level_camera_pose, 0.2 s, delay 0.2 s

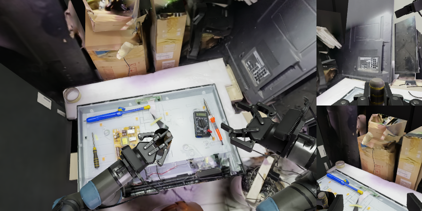R 214 548 222, -70 35 63, 67 0 74, 87. L 33 675 189, 79 5 62, 61 6 -79, 20. Camera 921, 0 91 42, 100 0 0
R553637305430535563567500574087 L508669297579505562561506421020

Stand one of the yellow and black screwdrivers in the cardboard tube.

R553637305430535563567500574088 L508670297579505562561506421000
